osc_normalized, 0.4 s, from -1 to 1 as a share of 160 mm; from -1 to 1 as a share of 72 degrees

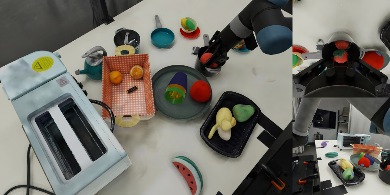R 626 -265 72, 25 30 -92, -76 65 0, 40. Camera 410 249 677, 35 -30 -89, -65 -76 0

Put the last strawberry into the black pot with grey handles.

[-0.002, -0.001, -0.001, -0.002, 0.003, 0.007, -0.30]
